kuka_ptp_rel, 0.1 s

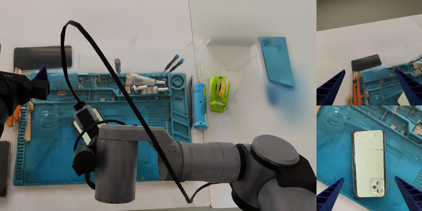R joints -55 -19 66 -108 -33 91 -35, 295 53 62, 29 19 -94, 55 -84 0, 103. L joints -9 10 7 -138 15 84 93, 442 223 220, 81 -12 -57, -16 -99 -3, 103. Camera 166 -2 861, 28 -10 -96, -2 -100 10

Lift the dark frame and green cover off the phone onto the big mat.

R: PTP_REL {A1 0.63, A2 0.12, A3 0.81, A4 1.27, A5 0.74, A6 -1.40, A7 -0.29}
R: GRIP(102.7)
